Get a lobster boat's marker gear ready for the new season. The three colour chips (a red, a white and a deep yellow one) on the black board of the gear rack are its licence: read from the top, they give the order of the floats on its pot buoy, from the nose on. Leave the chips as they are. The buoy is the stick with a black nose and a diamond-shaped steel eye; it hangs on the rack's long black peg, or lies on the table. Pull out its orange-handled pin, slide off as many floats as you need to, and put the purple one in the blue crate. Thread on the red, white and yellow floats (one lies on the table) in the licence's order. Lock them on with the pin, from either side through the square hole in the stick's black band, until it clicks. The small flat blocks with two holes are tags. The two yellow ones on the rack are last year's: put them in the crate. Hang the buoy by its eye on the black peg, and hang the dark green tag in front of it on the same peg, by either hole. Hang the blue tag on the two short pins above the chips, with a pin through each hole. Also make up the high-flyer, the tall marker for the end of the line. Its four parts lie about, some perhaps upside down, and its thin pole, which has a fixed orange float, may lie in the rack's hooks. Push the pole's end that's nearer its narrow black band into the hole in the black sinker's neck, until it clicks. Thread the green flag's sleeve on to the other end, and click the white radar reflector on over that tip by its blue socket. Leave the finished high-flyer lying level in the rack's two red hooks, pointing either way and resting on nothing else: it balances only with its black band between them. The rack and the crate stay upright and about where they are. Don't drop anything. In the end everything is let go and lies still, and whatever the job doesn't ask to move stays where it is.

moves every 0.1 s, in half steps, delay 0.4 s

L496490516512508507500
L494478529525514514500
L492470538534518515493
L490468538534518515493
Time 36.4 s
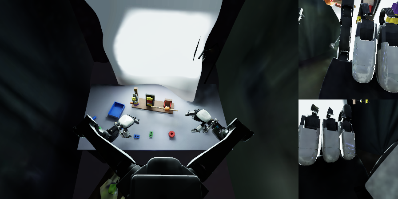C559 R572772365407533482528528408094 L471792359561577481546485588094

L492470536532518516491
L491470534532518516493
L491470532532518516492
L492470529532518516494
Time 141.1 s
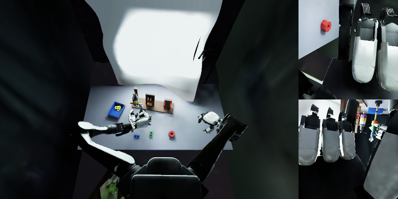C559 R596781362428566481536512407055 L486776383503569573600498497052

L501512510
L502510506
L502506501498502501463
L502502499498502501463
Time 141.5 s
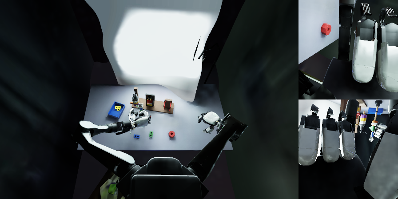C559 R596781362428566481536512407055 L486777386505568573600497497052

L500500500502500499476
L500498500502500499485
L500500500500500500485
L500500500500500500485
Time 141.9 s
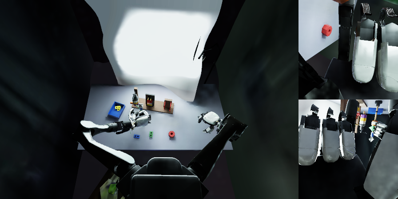C559 R596781362428566481536512407055 L486779387505569572600496496041

hold
hold
hold
hold
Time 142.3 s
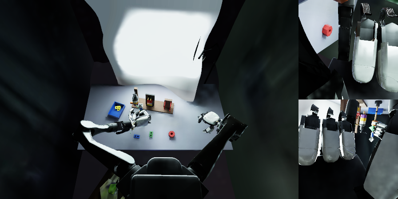C559 R596781362428566481536512407055 L486779387505569573600497496037

L502480491
L503460482
L514452490504498501490
L522450504509498502490
L547442520508492506490
L571430529508488512490
L588422524503488518490
L595428512495490524490
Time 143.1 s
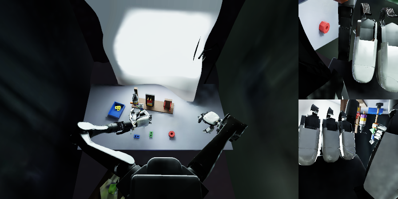C559 R596781362428566481536512407055 L488774384503569572600498498037

L589440499492498531490
L584452488486504531490
L570466484480504531490
L560466491485506536490
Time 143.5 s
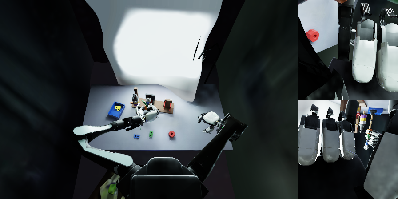C559 R596781362428566481536512407055 L498763390488568572599509508037

L551460502492508538490
L546460507493508540490
L546458516495508539490
L547456520499508540490
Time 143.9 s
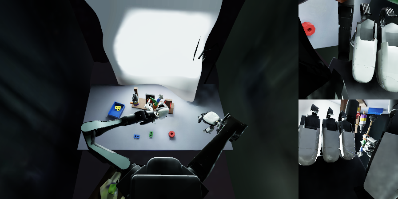C559 R596781362428566481536512407055 L512755388472572564595532506037

L551460525501508539490
L554464528503508539490
L556474529505508540490
L556482529507510540490
